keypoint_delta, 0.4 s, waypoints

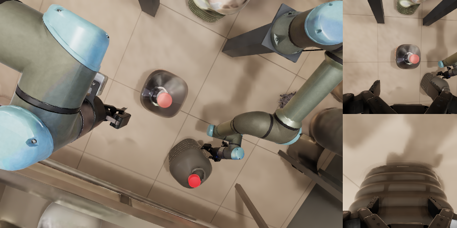R 308 1393 -608, -46 82 -34, 61 1 -80, 88. L -140 543 -96, 10 99 -5, 90 -12 -42, 87. Camera 1531, 4 97 -22, 100 -5 0

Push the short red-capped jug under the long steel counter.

R501501501 L500500500504500499496501502
